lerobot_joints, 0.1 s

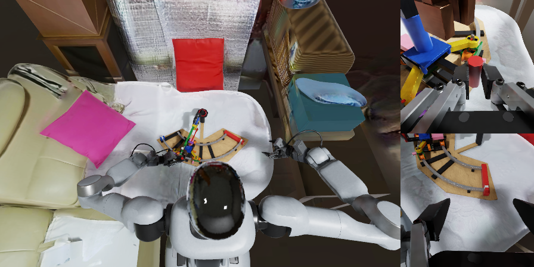R joints -5 -11 -55 107 56 -2 -35, 407 -349 304, 50 54 -67, 78 -62 8, 83. L joints 18 -33 59 -77 -49 -25 40, 416 137 118, 18 -88 -43, -98 -21 2, 17. Camera -80 34 1396, 47 -1 -88, -2 -100 -1
{"right_j1.pos": -4.7, "right_j2.pos": -10.5, "right_j3.pos": -54.9, "right_j4.pos": 107.4, "right_j5.pos": 56.0, "right_j6.pos": -1.5, "right_j7.pos": -34.6, "right_grip.pos": 85, "left_j1.pos": 18.3, "left_j2.pos": -32.7, "left_j3.pos": 58.6, "left_j4.pos": -77.0, "left_j5.pos": -48.9, "left_j6.pos": -25.4, "left_j7.pos": 39.8, "left_grip.pos": 17}

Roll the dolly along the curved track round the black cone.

{"right_j1.pos": -4.7, "right_j2.pos": -10.5, "right_j3.pos": -54.9, "right_j4.pos": 107.4, "right_j5.pos": 56.0, "right_j6.pos": -1.5, "right_j7.pos": -34.6, "right_grip.pos": 85, "left_j1.pos": 19.8, "left_j2.pos": -32.7, "left_j3.pos": 59.0, "left_j4.pos": -82.7, "left_j5.pos": -46.8, "left_j6.pos": -23.0, "left_j7.pos": 32.9, "left_grip.pos": 15}
